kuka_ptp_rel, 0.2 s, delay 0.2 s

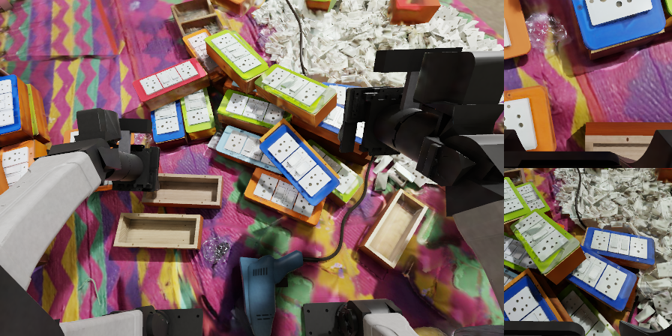R joints 0 72 70 -42 0 -1, 332 -208 219, 72 0 -69, 1 -100 1, 72. L joints 9 95 57 -34 4 12, 304 254 33, 32 -2 -95, -7 -100 0, 48. Camera 114 7 613, 37 -2 -93, -3 -100 1

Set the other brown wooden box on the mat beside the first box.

L: PTP_REL {A1 0.64, A2 -5.67, A3 0.78, A4 -1.33, A5 0.58, A6 0.49}
L: GRIP(47.1)
